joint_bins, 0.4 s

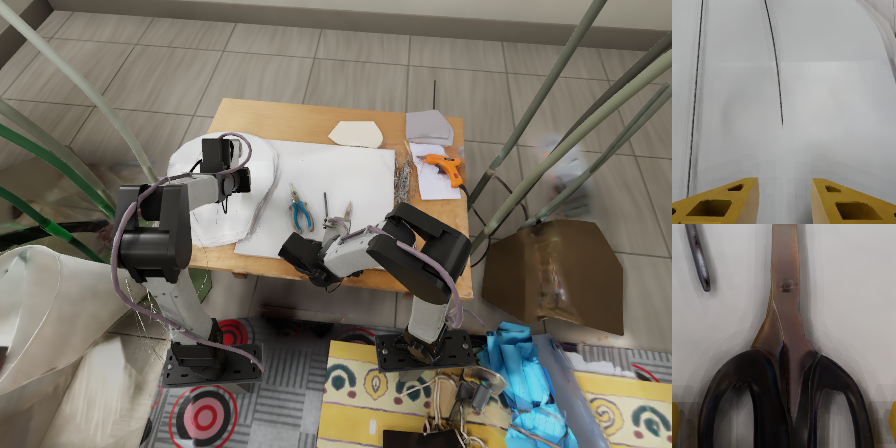R joints 55 97 39 -16 41 65, 255 -56 19, 65 -21 -73, -28 -96 2, 93. L joints -4 106 60 -1 0 -2, 468 197 70, 68 -4 -73, -5 -100 1, 22. Camera -189 -33 878, 52 -2 -85, -6 -100 -1

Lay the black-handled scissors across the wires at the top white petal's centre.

128 128 128 128 128 128 83 117 128 145 100 108 78 109
